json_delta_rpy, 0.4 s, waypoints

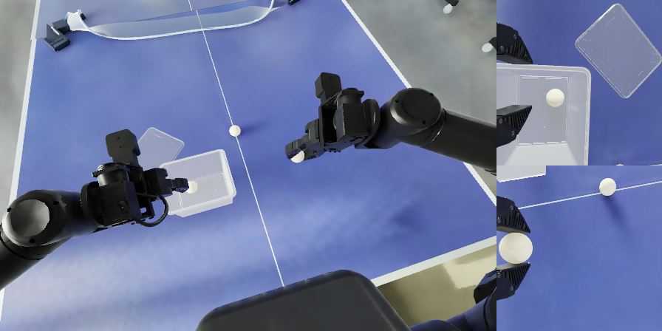R 414 -211 145, 23 17 -96, -23 -95 -22, 39. L 398 153 159, 27 -5 -96, 2 -100 6, 54. Camera 148 12 747, 41 -12 -91, -27 -96 0

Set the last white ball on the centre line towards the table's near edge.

{"right": {"position": {"x": -0.5, "y": -33.5, "z": -4.8}, "rotation": {"roll": -1.6, "pitch": -0.9, "yaw": -1.9}, "grip": 0.32}, "left": {"position": {"x": -1.7, "y": -34.1, "z": -2.2}, "rotation": {"roll": -0.6, "pitch": 0.1, "yaw": -1.5}, "grip": 0.49}}
